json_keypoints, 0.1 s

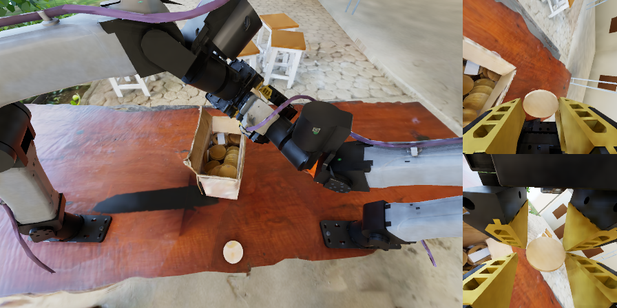R 247 -93 243, 86 51 -3, 36 -55 75, 63. L 257 -74 261, 55 -48 -69, 36 -60 71, 50. Camera -84 -42 515, 56 0 -83, 2 -100 1
{"right": {"points": [143.4, -153.8, 247.4, 231.7, -69.6, 212.2, 261.4, -115.5, 274.4]}, "left": {"points": [191.5, -16.0, 343.0, 269.5, -94.9, 285.5, 244.5, -52.7, 236.0]}}

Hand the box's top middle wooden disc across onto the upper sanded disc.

{"right": {"points": [144.5, -149.1, 255.8, 232.7, -64.0, 223.1, 262.3, -111.2, 283.5]}, "left": {"points": [191.4, -15.6, 343.6, 268.3, -93.3, 284.4, 245.1, -54.2, 238.3]}}
